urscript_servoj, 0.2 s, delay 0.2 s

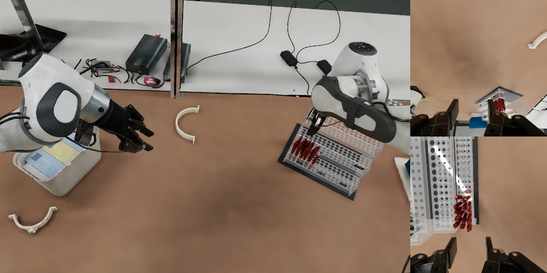R joints -1 12 6 -107 -2 119 129, 611 -469 265, 0 -1 -100, -85 52 -1, 44. L joints -6 5 -31 -114 -43 136 -99, 489 71 350, 2 -64 -77, 100 3 0, 44. Camera -10 -6 1097, 57 -9 -82, -3 -100 9
servoj([-0.0167, 0.2139, 0.1100, -1.8627, -0.0387, 2.0799, 2.2433]) # right
rq_move(128) # right
servoj([-0.0984, 0.0937, -0.5421, -1.9980, -0.7511, 2.3672, -1.7269]) # left
rq_move(127) # left

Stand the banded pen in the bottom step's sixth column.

servoj([-0.0233, 0.2205, 0.1192, -1.8566, -0.0381, 2.0789, 2.2390]) # right
